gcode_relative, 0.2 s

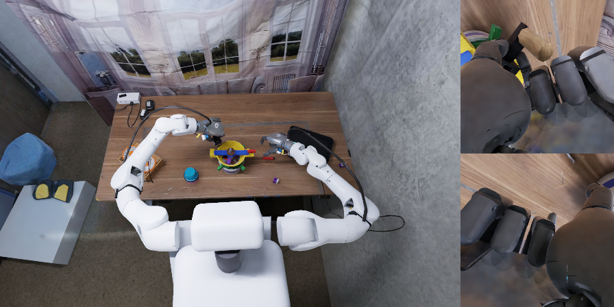R 504 -213 132, -1 24 -97, -99 -13 -3, 58, tips -57 -135 232, -54 -205 234, -17 -148 130, 6 -146 128, 25 -145 122. L 548 50 201, 38 18 -91, 48 -88 3, 15, tips -74 153 217, -76 177 217, -37 148 124, -17 150 123, 3 155 118. Camera -130 -5 1335, 46 -2 -89, -5 -100 -1

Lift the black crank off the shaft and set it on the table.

T1 G91 G1 X-1.8 Y11.0 Z27.3 A-0.5 B0.0 C2.2 S60.2
T2 G91 G1 X12.1 Y23.7 Z-2.6 A0.0 B-0.5 C5.3 S0.0
